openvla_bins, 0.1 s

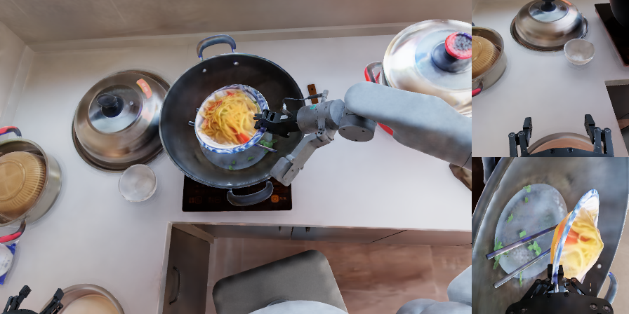R 57 -72 769, -62 2 78, -72 -42 -56, 4. L -400 283 668, 13 -58 80, 99 1 -15, 70. Camera 874, -13 -33 -93

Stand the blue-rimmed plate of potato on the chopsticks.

128 129 129 128 129 128 0 128 128 128 128 128 128 255
